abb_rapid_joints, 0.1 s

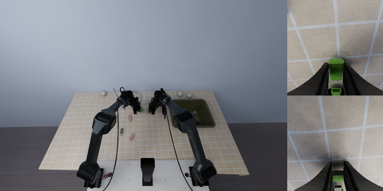R joints 23 141 -116 18 65 109, 446 -42 16, 1 28 -96, -100 3 0, 16. L joints -19 137 -112 -21 61 -99, 450 48 25, 2 -34 -94, 100 -5 4, 17. Camera -70 9 866, 62 0 -78, -1 -100 -1
T_ROB_R: MoveAbsJ [23.1,140.6,-115.8,17.8,64.9,108.8], vmax, fine, tool0;
T_ROB_R: g_MoveTo 16.1;
T_ROB_L: MoveAbsJ [-19.4,136.7,-111.7,-21.3,60.9,-99.2], vmax, fine, tool0;
T_ROB_L: g_MoveTo 17.1;

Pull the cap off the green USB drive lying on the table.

T_ROB_R: MoveAbsJ [23.1,140.6,-115.6,17.8,65.0,108.8], vmax, fine, tool0;
T_ROB_R: g_MoveTo 0.0;
T_ROB_L: MoveAbsJ [-19.3,136.8,-110.8,-21.7,60.0,-98.6], vmax, fine, tool0;
T_ROB_L: g_MoveTo 0.0;
